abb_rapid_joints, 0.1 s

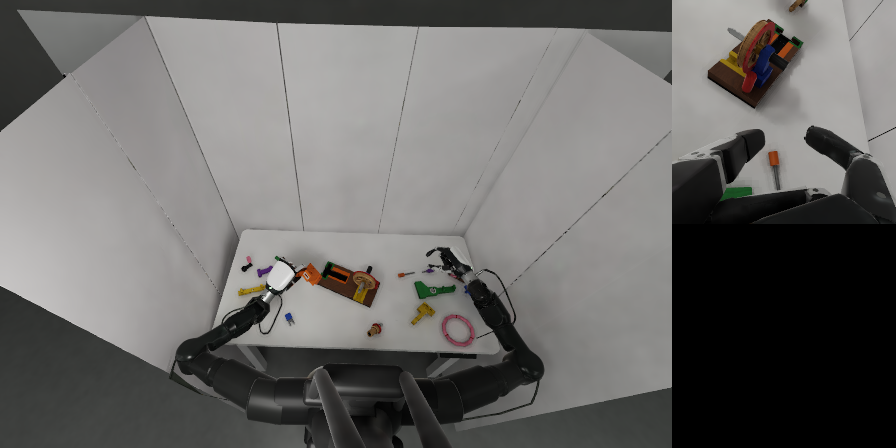R joints -25 -69 34 4 30 -4 5, 505 -330 241, 19 79 -58, 94 4 35, 29, tips -8 124 177, -6 176 177, -9 119 109, -35 125 113, -59 129 105. L joints -29 62 -62 -15 31 10 35, 467 183 200, 59 -47 -66, 41 -53 74, 29, tips 8 124 181, 8 176 179, 12 121 112, 39 124 115, 64 129 106. Camera -107 55 1200, 64 -1 -77, 1 -100 1
T_ROB_R: MoveAbsJ [-24.9,-69.5,34.2,4.3,29.9,-3.6,4.8], vmax, fine, tool0;
T_ROB_R: g_MoveTo 29.3;
T_ROB_R: Set_thumb [-8.4,124.5,177.0];
T_ROB_R: Set_index [-6.5,175.7,177.4];
T_ROB_R: Set_middle [-8.9,118.8,108.5];
T_ROB_R: Set_ring [-34.6,125.1,113.0];
T_ROB_R: Set_little [-58.7,128.8,105.4];
T_ROB_L: MoveAbsJ [-28.8,62.5,-61.5,-14.8,31.4,10.1,35.0], vmax, fine, tool0;
T_ROB_L: g_MoveTo 29.3;
T_ROB_L: Set_thumb [7.8,123.9,180.5];
T_ROB_L: Set_index [7.9,176.3,178.8];
T_ROB_L: Set_middle [11.8,121.4,112.0];
T_ROB_L: Set_ring [38.9,124.4,115.2];
T_ROB_L: Set_little [64.0,129.1,105.8];

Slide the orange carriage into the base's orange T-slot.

T_ROB_R: g_MoveTo 28.2;
T_ROB_R: Set_thumb [-8.3,124.9,176.9];
T_ROB_R: Set_index [-6.4,175.1,177.3];
T_ROB_R: Set_middle [-8.9,118.8,108.4];
T_ROB_R: Set_ring [-34.5,125.1,112.9];
T_ROB_L: MoveAbsJ [-29.7,61.9,-61.5,-17.2,30.5,15.2,29.3], vmax, fine, tool0;
T_ROB_L: g_MoveTo 0.0;
T_ROB_L: Set_thumb [7.9,123.7,180.6];
T_ROB_L: Set_index [8.0,177.2,179.0];
